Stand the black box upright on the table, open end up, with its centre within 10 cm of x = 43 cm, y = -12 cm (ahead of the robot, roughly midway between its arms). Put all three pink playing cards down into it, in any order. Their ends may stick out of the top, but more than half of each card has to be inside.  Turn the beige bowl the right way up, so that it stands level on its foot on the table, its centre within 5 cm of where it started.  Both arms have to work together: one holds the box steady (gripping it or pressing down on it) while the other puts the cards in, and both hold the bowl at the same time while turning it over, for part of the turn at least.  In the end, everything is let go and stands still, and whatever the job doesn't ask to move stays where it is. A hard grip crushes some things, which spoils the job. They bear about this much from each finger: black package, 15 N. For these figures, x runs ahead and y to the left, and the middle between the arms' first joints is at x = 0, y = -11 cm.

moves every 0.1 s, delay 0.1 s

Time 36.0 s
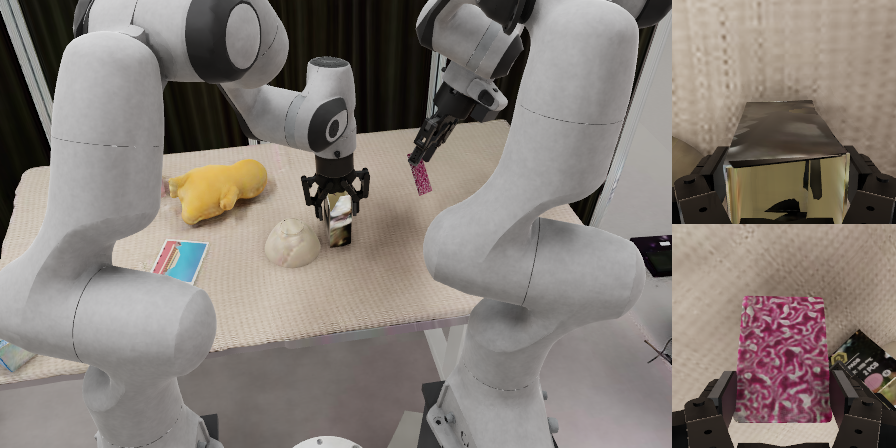C541 R544678509455588483451460422054e565554421 L502703496504600495599496515062e452568418

R501485490504495508500 L498445494500501500500
R500484489504495509500 L498442490499502500500
R500484488505494510500 L498440488499503499500
R500482487506494511500 L497447487499511498500
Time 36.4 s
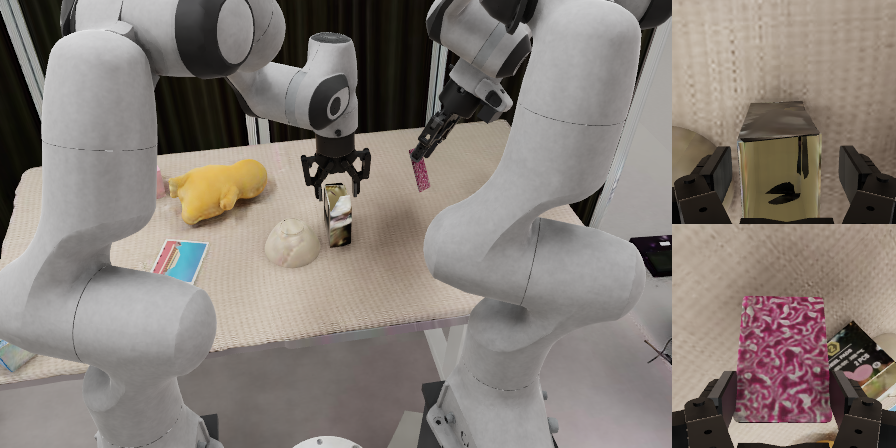C541 R544676509450585485456460420054e566554420 L502692498503600496599497514062e451564414

R500481487507493513500 L497456486500517497500
R500480486508492514500 L496469484500522497500
R500480485508492515500 L495479483501525497500
R499482485509492515500 L495486481501526497500
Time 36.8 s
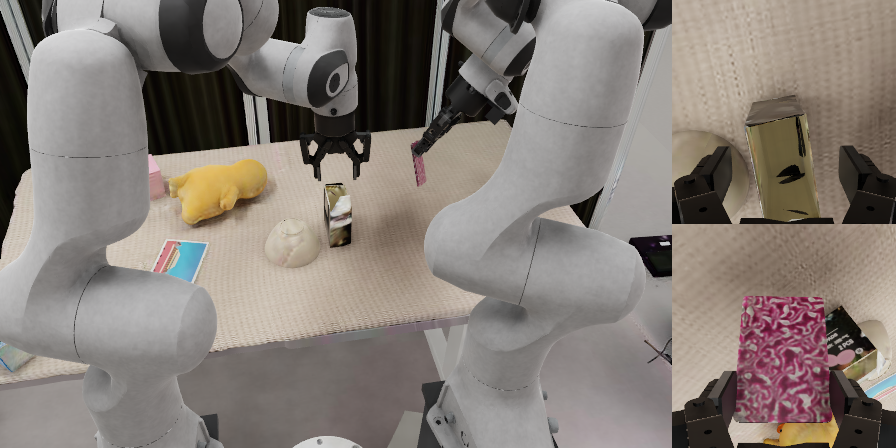C541 R543671508439578487467461414054e567554419 L502682498504600498600496494062e449560410

R498483485509492515500 L495488481501526497500
R497485485509492515500 L495488482502526496500
R496485485509492515500 L495488484503526496500
R495487485509492515500 L495488484503526496500
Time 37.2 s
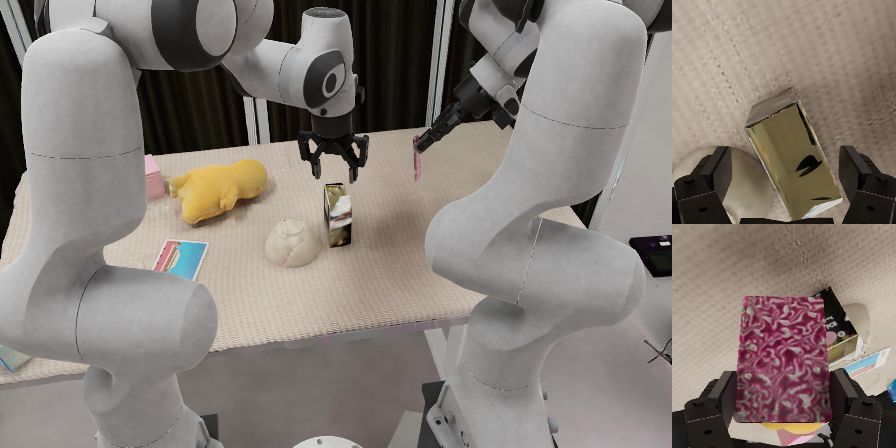C541 R543668507430571489477464410054e569553419 L501682497505600498595495470062e448560409

R494489486509493515500 L495488484503526496500
R494491487509493515500 L496488484503526496500
R493493487508493515500 L496488484504526496500
R493496488508492516500 L495489484504526496500
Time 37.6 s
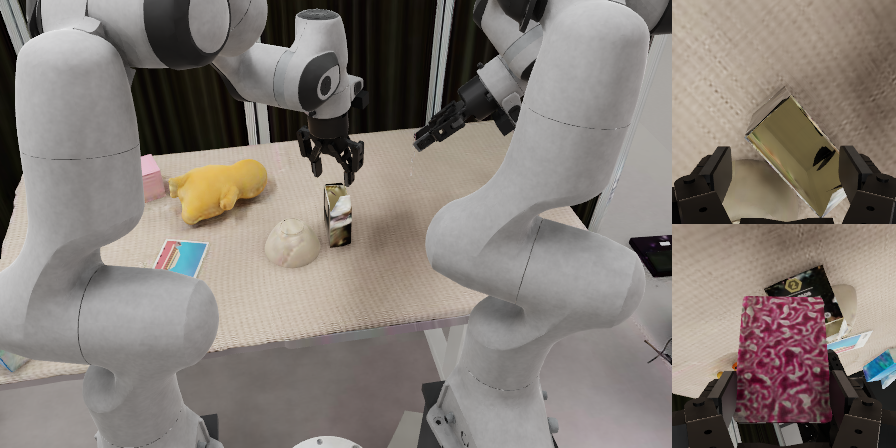C541 R541665506422562490488469406054e570554418 L500682497507600500583494445062e446559408

R492497489508492516500 L495489483504526496500
R491499490509492517500 L494489483503526496500
R491499491509493517500 L494489483503527496500
R489499492509493517500 L494490484504527496500
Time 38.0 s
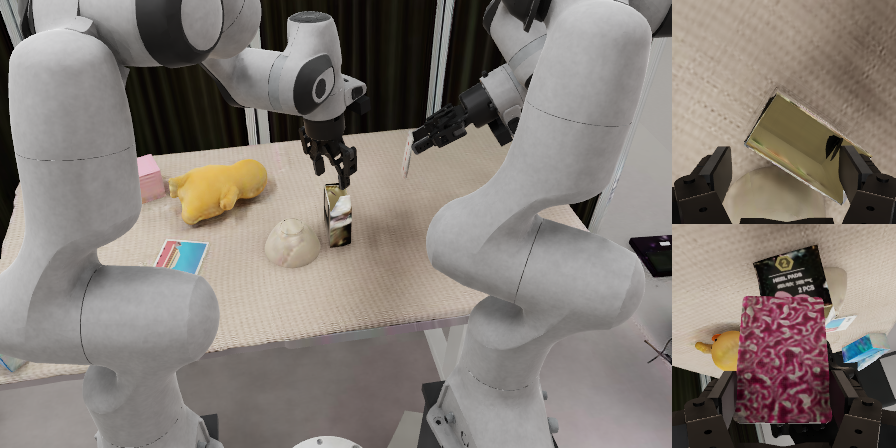C541 R538665503414550489499477403054e573555421 L499682496511599500563493422062e444558408

R488498493509493517500 L495490484504526496500
R483498493509492517500 L495491484504526497500
R480498493509492517500 L495492484504526497500
R474499493508493515500 L495494484504526497500
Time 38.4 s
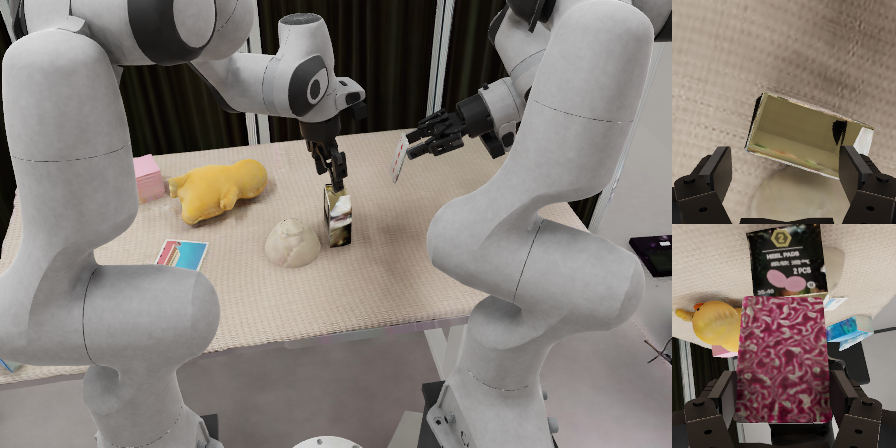C541 R534666501409538486509486401054e575558425 L498683496514599501539495408062e443558407

R471501493507494514500 L495497484504526497500
R470501493505496511500 L495506485503519497500
R470501492504497508500 L496514486502512498500
R479500493503498505500 L498512487501506498500
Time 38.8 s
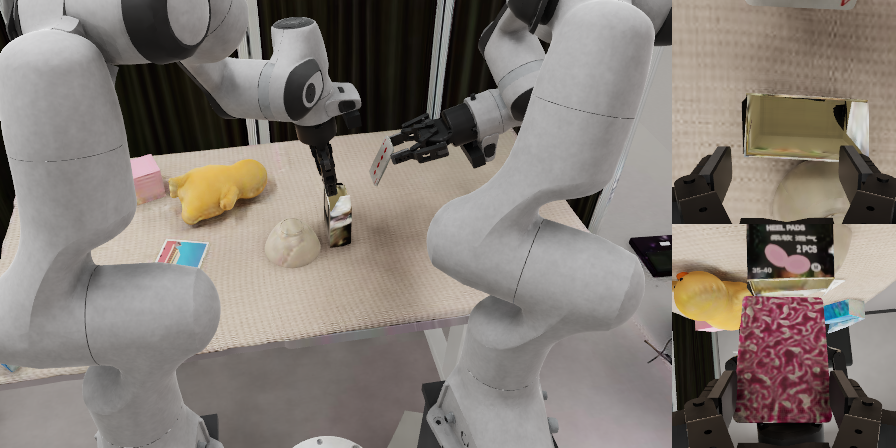C541 R525667500406530484514492401054e576560428 L497685495516599501518498402062e442558408

R480500492502499503500 L500510488500503499500
R482501492 L500507490
R482502492 L500504492
R486503493 L499501492
